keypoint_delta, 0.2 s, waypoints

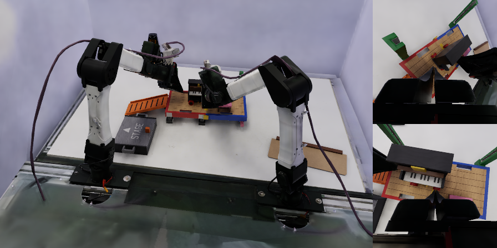R 88 780 1085, -10 53 84, 99 2 11, 0. L -21 750 1142, 76 51 39, 62 -43 -65, 0. Camera 863, 0 63 77, 100 0 0

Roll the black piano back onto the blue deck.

R514451446512518489512518487 L518496494497500509495500507
